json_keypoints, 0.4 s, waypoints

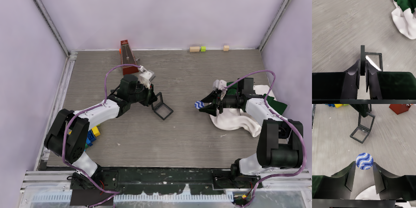R 299 -174 130, 23 94 -27, 97 -24 -1, 42. L 357 43 112, 55 -68 -49, -67 -71 23, 10. Camera -168 9 951, 50 3 -87, 0 -100 -3
{"right": {"points": [271.8, -286.5, 162.7, 268.9, -166.8, 130.6, 329.1, -181.5, 130.1]}, "left": {"points": [291.1, 123.9, 171.5, 346.7, 32.2, 115.6, 366.7, 53.4, 108.7]}}

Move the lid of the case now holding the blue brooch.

{"right": {"points": [271.7, -286.2, 162.7, 270.7, -167.1, 130.5, 327.0, -180.8, 130.0]}, "left": {"points": [225.7, 133.4, 173.5, 287.1, 41.9, 124.4, 303.5, 59.1, 119.0]}}
